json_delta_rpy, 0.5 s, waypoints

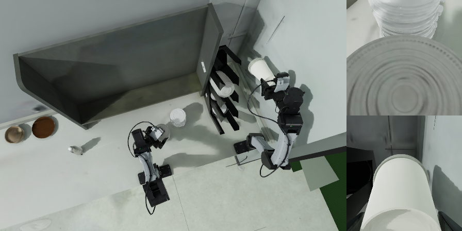R 227 -340 483, 95 -5 -32, -5 -100 1, 60. L 217 203 92, 39 -71 -58, -87 -50 2, 91. Camera -95 214 1509, 27 -8 -96, -29 -96 -1

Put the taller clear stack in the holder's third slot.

{"right": {"position": {"x": 0.0, "y": 0.1, "z": -0.1}, "grip": 0.56}, "left": {"position": {"x": 35.9, "y": -25.7, "z": 97.9}, "rotation": {"roll": 23.5, "pitch": -22.0, "yaw": -9.7}, "grip": 0.86}}
